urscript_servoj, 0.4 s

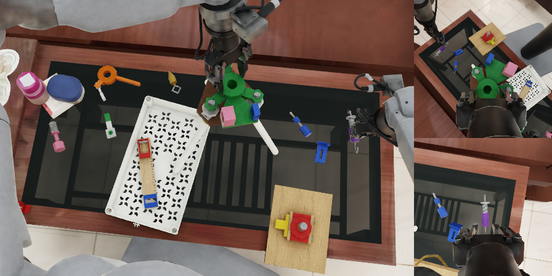R joints 11 70 -96 40 95 -41 -15, 605 -209 53, 10 9 -99, 51 -86 -2, 34. L joints -27 -52 68 -82 -19 18 77, 485 113 312, -16 -21 -97, -92 39 6, 54. Camera 120 -5 1193, 26 12 -96, 43 -90 0
servoj([0.1979, 1.2294, -1.6782, 0.7059, 1.6653, -0.7203, -0.2621]) # right
rq_move(157) # right
servoj([-0.4688, -0.9156, 1.1855, -1.4317, -0.3338, 0.3159, 1.3379]) # left
rq_move(98) # left

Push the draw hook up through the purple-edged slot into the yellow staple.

rq_move(158) # right
servoj([-0.5053, -0.9249, 1.2721, -1.4243, -0.3887, 0.2946, 1.2843]) # left
rq_move(218) # left
